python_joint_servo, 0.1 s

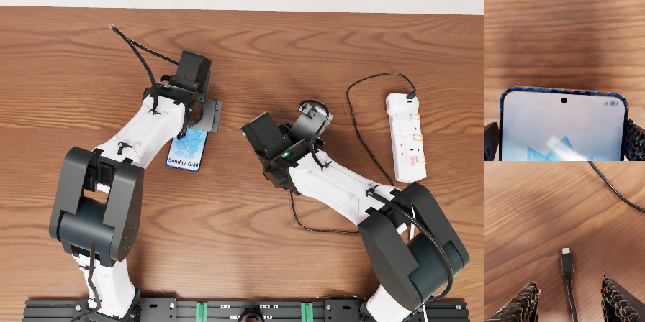R joints 37 105 60 -24 44 61, 373 -119 75, 62 -41 -67, -55 -84 0, 38. L joints -19 113 77 -33 -3 -8, 429 127 55, 36 -5 -93, -15 -99 -1, 76. Camera 29 37 898, 33 -2 -94, 1 -100 2
right.servo_j([0.646, 1.838, 1.054, -0.413, 0.769, 1.062])
right.gripper.move(0.038)
left.servo_j([-0.330, 1.977, 1.353, -0.576, -0.049, -0.142])
left.gripper.move(0.076)

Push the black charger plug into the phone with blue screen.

right.servo_j([0.644, 1.879, 1.052, -0.380, 0.789, 1.064])
left.servo_j([-0.330, 1.977, 1.354, -0.577, -0.049, -0.142])
left.gripper.move(0.035)
